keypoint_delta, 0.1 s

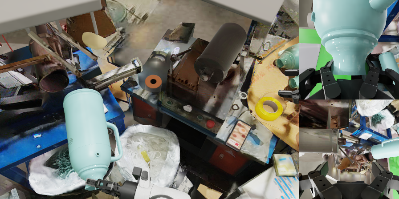R 433 641 460, -75 52 41, -48 0 -88, 85. L -191 851 189, -97 8 24, 9 100 3, 57. Camera 1147, 0 85 53, 100 0 0

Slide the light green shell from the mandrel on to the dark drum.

R500500500500500500500500500 L522500486502460519509540522
